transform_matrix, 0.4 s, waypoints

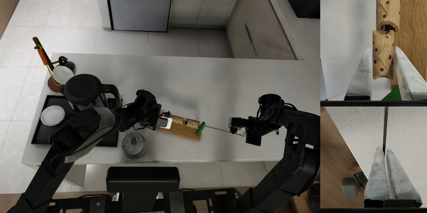R 288 -428 110, 13 -3 -99, 96 -26 14, 3. L 378 -93 103, 35 -68 -64, -76 20 -62, 26. Camera -5 -3 871, 48 -9 -87, -2 -100 9
right matrix: 0.263 0.955 0.134 0.288 0.965 -0.261 -0.032 -0.428 0.005 0.138 -0.990 0.110; gripper: 0.003
left matrix: -0.553 -0.758 0.345 0.378 -0.702 0.201 -0.683 -0.093 0.448 -0.620 -0.643 0.103; gripper: 0.026

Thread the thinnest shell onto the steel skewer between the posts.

right matrix: 0.262 0.956 0.133 0.296 0.965 -0.260 -0.031 -0.400 0.005 0.137 -0.991 0.110; gripper: 0.000
left gripper: 0.024
